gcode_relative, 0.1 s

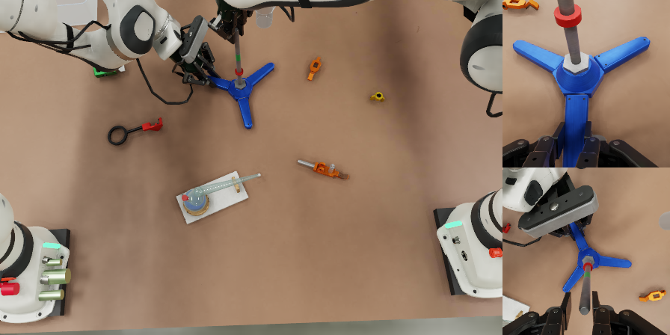R 435 11 258, -2 1 -100, 72 -70 -2, 27. L 468 83 17, -23 -55 -81, -93 38 0, 26. Camera -185 -6 1067, 34 0 -94, -5 -100 -2

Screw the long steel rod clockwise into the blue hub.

T1 G91 G1 X0.0 Y0.0 Z0.0 A-0.2 B0.1 C-0.3 S26.4
T2 G91 G1 X0.0 Y0.0 Z0.0 A0.0 B0.0 C0.0 S0.3
